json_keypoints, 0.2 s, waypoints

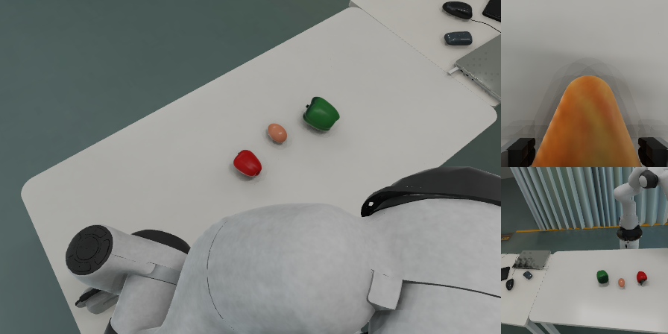R 541 353 30, 0 0 -100, -10 -99 0, 77. Camera 320 251 755, 35 -30 -89, -65 -76 0
{"arm": {"points": [541.3, 352.9, 149.8, 546.3, 401.5, 29.8, 536.5, 304.5, 29.7]}}

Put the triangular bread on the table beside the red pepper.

{"arm": {"points": [541.0, 352.8, 149.4, 545.4, 395.2, 29.5, 536.4, 310.6, 29.4]}}
